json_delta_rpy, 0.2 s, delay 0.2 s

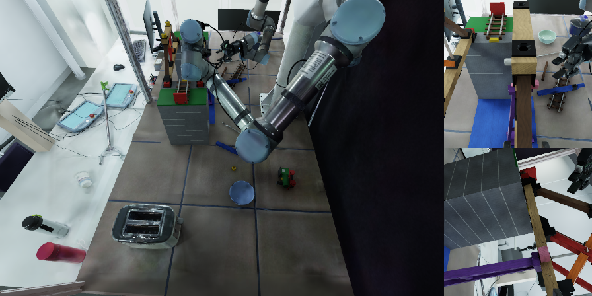R 453 -78 339, 75 66 -7, 20 -12 97, 48. L 540 189 481, 5 -70 -71, -100 -7 -1, 34. Camera 384 1118 1019, 2 -57 -82, -100 -5 1

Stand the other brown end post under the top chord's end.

{"right": {"position": {"x": 0.0, "y": 0.1, "z": 0.5}}, "left": {"grip": 0.39}}
